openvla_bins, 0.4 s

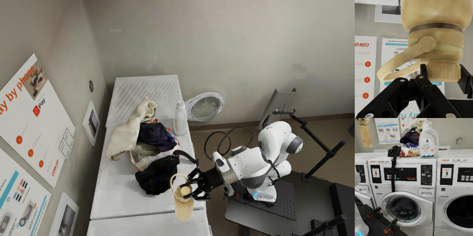R 30 302 785, -87 47 17, 25 70 -67, 42. Camera 1170, 0 -69 -72

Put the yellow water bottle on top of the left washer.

128 165 122 128 121 122 9
